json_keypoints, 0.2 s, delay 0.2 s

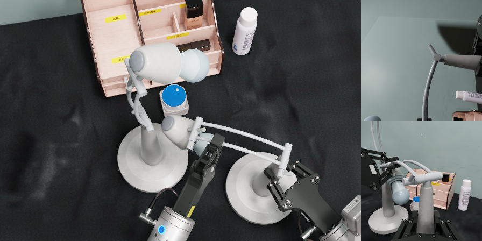R 373 -148 177, 84 55 2, 55 -84 0, 27. L 413 -43 255, 80 -55 24, 14 -21 -97, 8. Camera 181 49 1003, 34 -4 -94, -11 -99 0
{"right": {"points": [272.7, -213.4, 175.2, 360.3, -128.0, 177.3, 386.1, -167.6, 177.5]}, "left": {"points": [317.6, 23.9, 226.5, 415.3, -45.6, 241.5, 411.4, -39.7, 268.5]}}

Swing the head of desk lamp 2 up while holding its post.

{"right": {"points": [273.2, -214.1, 175.4, 363.9, -133.6, 177.5, 383.3, -163.2, 177.6]}, "left": {"points": [317.7, 18.3, 264.3, 412.2, -52.5, 288.5, 403.7, -52.9, 309.8]}}
